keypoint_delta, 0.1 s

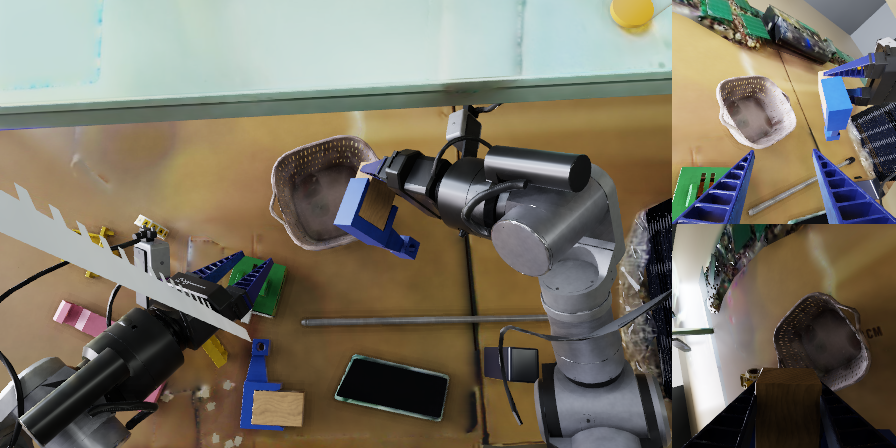R 61 689 239, -54 71 46, 69 68 -24, 54. L -116 677 117, 58 43 69, 76 -59 -27, 59. Camera 924, 0 97 24, 100 0 0

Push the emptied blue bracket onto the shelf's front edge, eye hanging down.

R479507495523515498462463517 L530496507502497497513497495
